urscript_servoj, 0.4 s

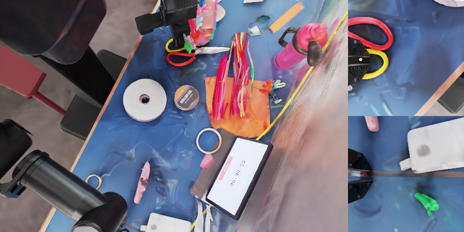R joints 9 -13 -11 -99 50 78 66, 219 -431 13, 0 0 -100, 2 -100 0, 16. L joints 10 58 -53 -121 -66 13 -64, 130 215 22, 0 1 -100, -66 75 0, 12. Camera 296 -177 875, -8 16 -98, 91 42 0
servoj([0.1654, -0.2231, -0.1906, -1.7280, 0.8755, 1.3682, 1.1516]) # right
rq_move(214) # right
servoj([0.1680, 1.0120, -0.9311, -2.1106, -1.1433, 0.2256, -1.1128]) # left
rq_move(225) # left

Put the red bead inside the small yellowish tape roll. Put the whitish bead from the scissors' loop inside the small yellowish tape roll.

rq_move(216) # right
servoj([0.1646, 0.9998, -0.9354, -2.0902, -1.1474, 0.2187, -1.1036]) # left
rq_move(227) # left
